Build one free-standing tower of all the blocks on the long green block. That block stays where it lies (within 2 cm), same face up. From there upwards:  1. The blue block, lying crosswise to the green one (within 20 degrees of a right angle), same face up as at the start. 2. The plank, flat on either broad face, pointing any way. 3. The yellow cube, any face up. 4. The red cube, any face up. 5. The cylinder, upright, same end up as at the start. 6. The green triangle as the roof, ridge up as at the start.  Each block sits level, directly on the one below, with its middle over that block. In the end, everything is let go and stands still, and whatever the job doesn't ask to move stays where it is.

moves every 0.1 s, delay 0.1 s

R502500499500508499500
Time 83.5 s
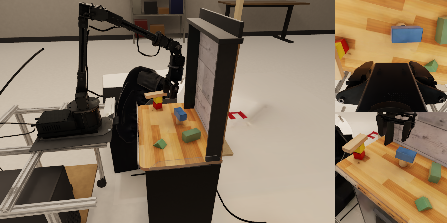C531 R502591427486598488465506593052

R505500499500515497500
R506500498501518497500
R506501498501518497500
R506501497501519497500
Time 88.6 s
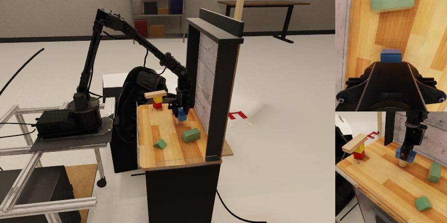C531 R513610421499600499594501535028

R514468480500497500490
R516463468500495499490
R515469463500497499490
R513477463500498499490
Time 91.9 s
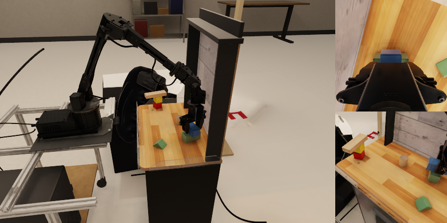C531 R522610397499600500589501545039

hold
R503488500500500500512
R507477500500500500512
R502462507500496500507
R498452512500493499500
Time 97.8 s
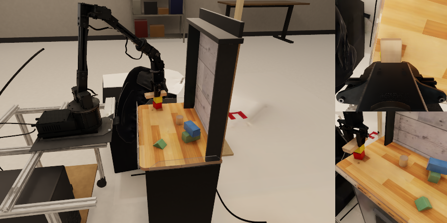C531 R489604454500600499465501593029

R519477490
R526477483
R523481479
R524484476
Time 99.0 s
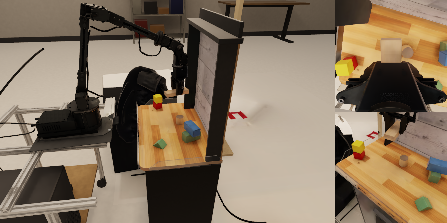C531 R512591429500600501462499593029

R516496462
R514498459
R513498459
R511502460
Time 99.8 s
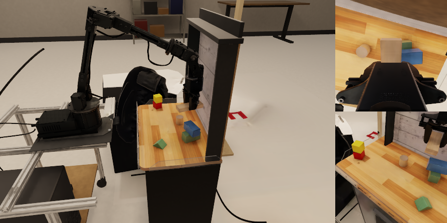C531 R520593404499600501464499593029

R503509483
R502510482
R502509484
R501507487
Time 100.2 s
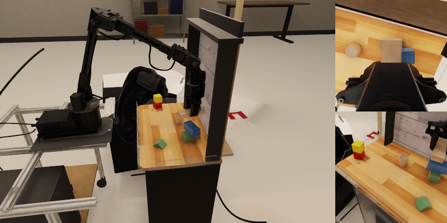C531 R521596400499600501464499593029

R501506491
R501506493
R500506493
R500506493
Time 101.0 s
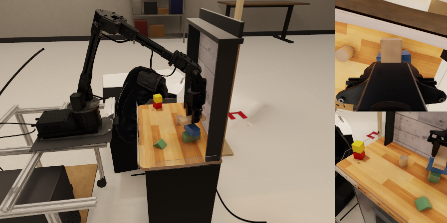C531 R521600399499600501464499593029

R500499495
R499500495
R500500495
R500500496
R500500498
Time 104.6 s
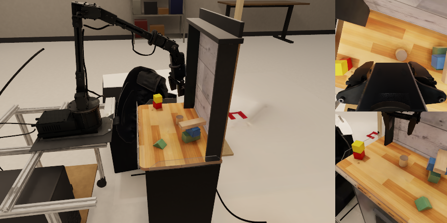C531 R508590432513599505458501591051

R476504533503495496500
R475505532503496496500
R475506531502496496500
R476507527502496496500
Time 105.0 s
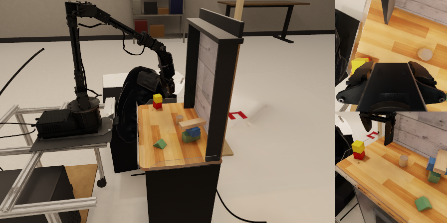C531 R499593444518598508456500590051

R479507521502496496500
R482506517501497497500
R485504515501497498500
R489502512501497498500
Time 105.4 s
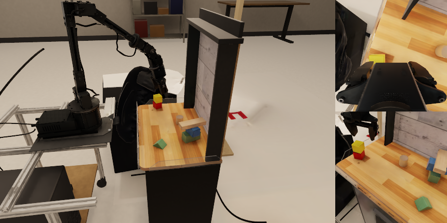C531 R493597450521597510454501589051

R493500508
R494501506
R495503505
R495504505
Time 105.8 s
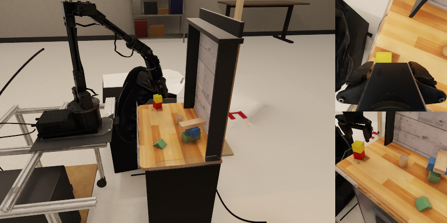C531 R491599451522597510453501588051

R496505505
R495505505501499499500
R495504505
R496503503
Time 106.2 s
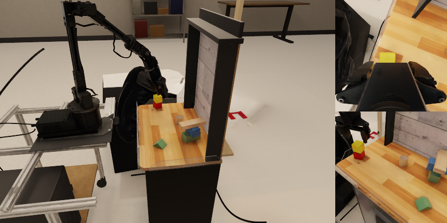C531 R490600453524596512453501588051

R498502503
R498501502
R498500502
R498500502
R498500502
hold
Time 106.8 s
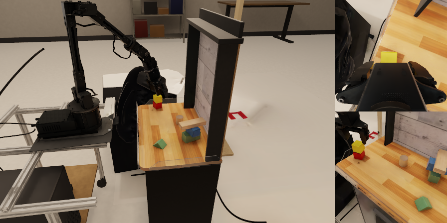C531 R489600453524596512452501588051

hold
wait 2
R507506502
R514512503
R513516503
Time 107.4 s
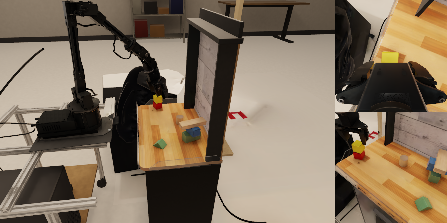C531 R490603454523597511451501587051

R512516504
R509511501
R506507500
R505502501500500499466
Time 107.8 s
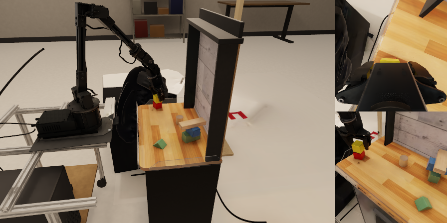C531 R492608455522597511451501587051

R504500500500500499466
R504498500501501499480
R504499500501500499490
R504499500500500499490
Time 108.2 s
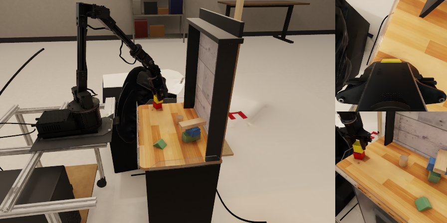C531 R492609455523597511451501587029

R503499500500501500490
R504489497
R506479494
R516476485500503500490
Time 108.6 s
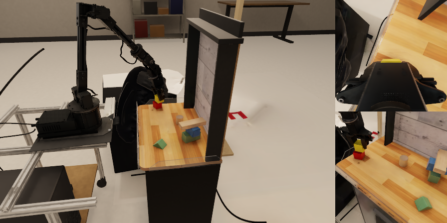C531 R493607454522597510450502587029

R525473478501505499490
R528478472501507499490
R526483472501507500490
R522486475501506500490
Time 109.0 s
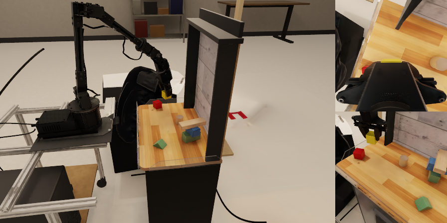C531 R503599445524597509455502589029

R520489473501505500490
R520489471501506500490
R518490472501506501490
R517491471501505500490
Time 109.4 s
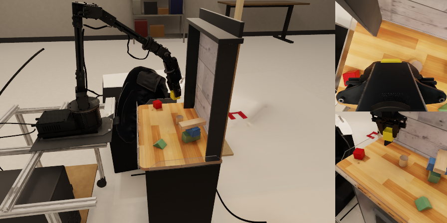C531 R511594435525596509460502592029

R517493468500505501490
R515493469500506501490
R513495468501506501490
R511496466501505501490
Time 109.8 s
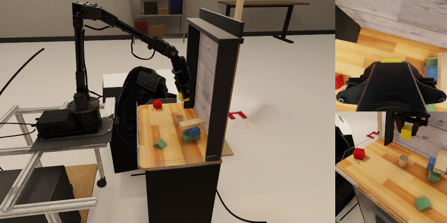C531 R518591424526596508465502593029

R511496467500505501490
R508499466500505502490
R506500466501505502490
R505499468501506501490
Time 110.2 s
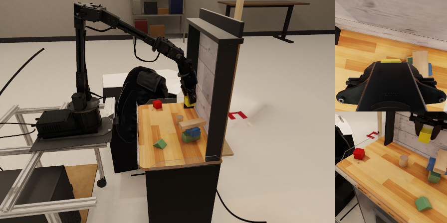C531 R522590411526596506469502595029

R503499480501504501490
R501502484
R500504485501501501490
R499505484501503501490
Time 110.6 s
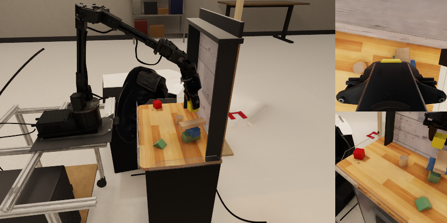C531 R523591403526596506472502596029

R499504486501503501490
R499503490
R499505494
R498506497
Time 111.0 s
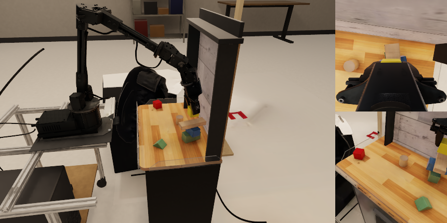C531 R523592399525597506474501597029

R497507499
R498508498
R497508499
R497505499
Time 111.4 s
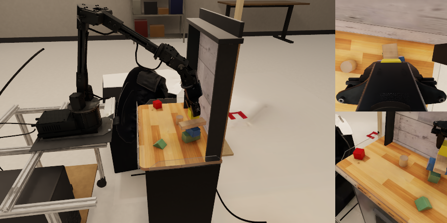C531 R523594398526596506474501597029

R498502500
hold
hold
hold
R498501500
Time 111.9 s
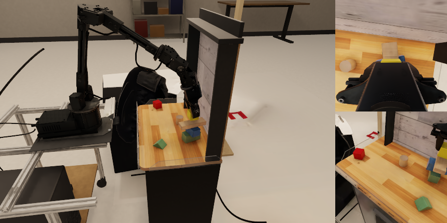C531 R522594398526596506474501597029

hold
hold
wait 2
R500503500
R501507500
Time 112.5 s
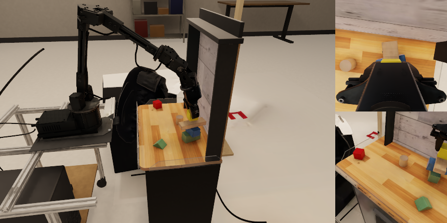C531 R522595398526596506475501597029

R500508500
R499508500
R499506500
R500504500
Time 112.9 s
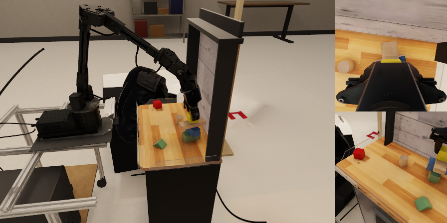C531 R522597398526596506475501597029

R500502500500501500514
R500502500500501500511
R500501500500500500507
hold
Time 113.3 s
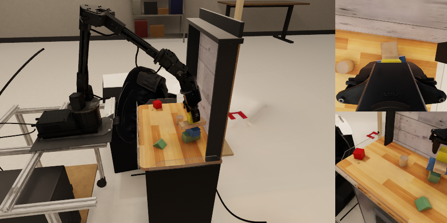C531 R523598398527596506475501597039

hold
hold
R502489500500500500512
R504477500500500500512
R499462504500502501507
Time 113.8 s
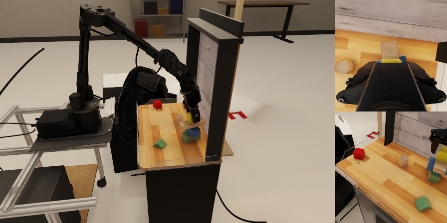C531 R522597398524597507475499597050

R497449507500503501500
R494452517500507501500
R492463526501511503500
R490479535501511506500
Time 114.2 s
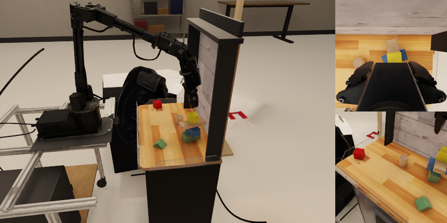C531 R519581402519598506491496600051

R489490537501512507500
R488498537502513507500
R488502536502513507500
R487506534502513507500
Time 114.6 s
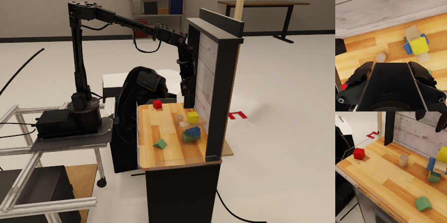C531 R516580415511599506517492598051

R486510533502513508500
R484513533502512509500
R482516533502513510500
R481518533503514510500
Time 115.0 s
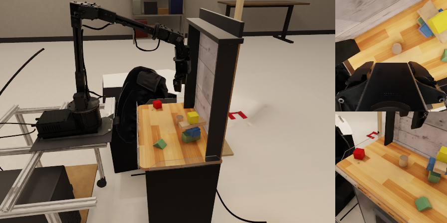C531 R511584427505600508540491591051

R480520532503513509500
R487512519501507505500
R488512519501507505500
R485517524503513507500
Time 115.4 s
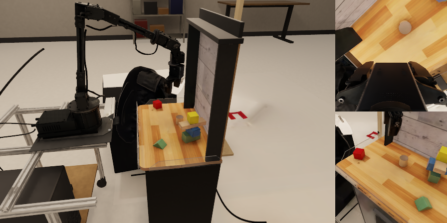C531 R506590436496599511557493582051

R488514518502507505500
R487514518501507505500
R485517522502513506500
R486515517501507505500
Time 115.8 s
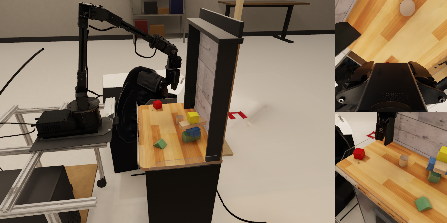C531 R500596443490598516571496570051

R487514515501505504500
R488514514502508504500
R487514513501506505500
R489512511501505504500
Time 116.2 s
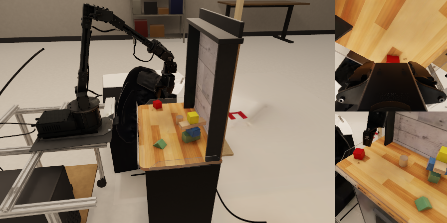C531 R496602448486597519578499563051

R493507508501503502500
R494506505500502501500
R495506504500502501500
R494507504
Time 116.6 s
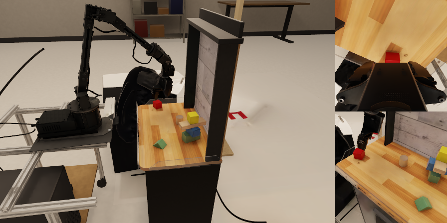C531 R494605450485597521581500559051

R495507505500501501500
R494507505500502502500
R494507505
R496505504500500501500
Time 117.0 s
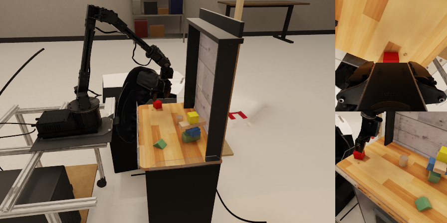C531 R493607451484596522583501556051

R497502503
R498500502
R498500502
R499500502
R499500502
R498500502
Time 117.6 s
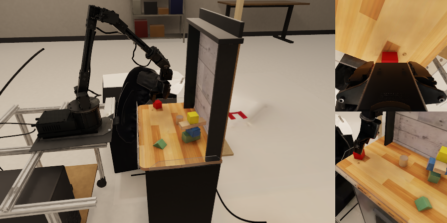C531 R492608451483596522583502556051

hold
hold
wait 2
R499507502
R498514504501501499500
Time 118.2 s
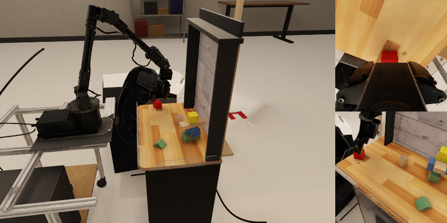C531 R492608452484596522583501556051

R496518504
R496519503
R497514503
R497510502
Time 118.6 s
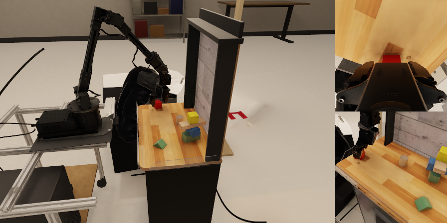C531 R491615454484596523584501554051

R499504501499498500466
R499501500500499500466
R499501500500499500480
R500500500500499500489
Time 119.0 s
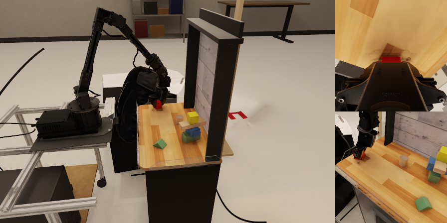C531 R491616454484596523584501555030

R500500500500499500489
R500501500500499500489
R505489500
R510476502500501500490
R517466492500508500490
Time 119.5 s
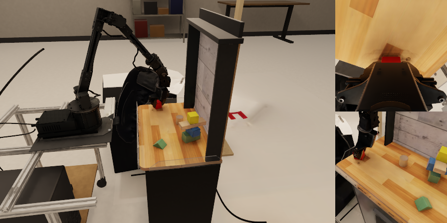C531 R490615454481596521584504555030

R527460484501513498490
R533463475501517498490
R534467469500519498490
R531473468500518498490
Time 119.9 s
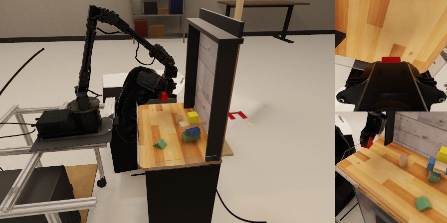C531 R500602447487596524593504537030

R527477469501517499490
R520482475500513499490
R519483473500513499490
R520482470500515499490
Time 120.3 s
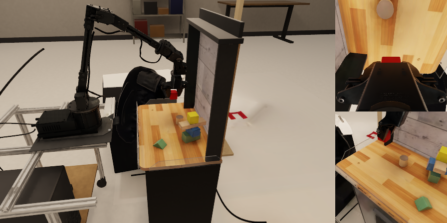C531 R508596438492596527598503519030

R518484472500513499490
R516484470500513499490
R516484467499514499490
R514485470500512499490
